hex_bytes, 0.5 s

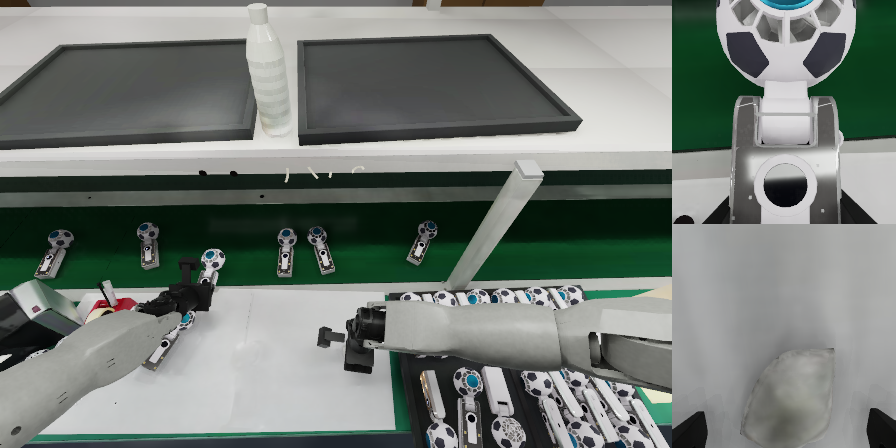R 47 835 239, -14 99 1, 10 0 100, 75. L -376 783 400, 3 72 69, 100 1 -5, 42. Base. Camera 862, 0 78 63, 100 0 0

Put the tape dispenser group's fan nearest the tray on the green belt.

800800800800800800285A6D888AA0946819696936800800800
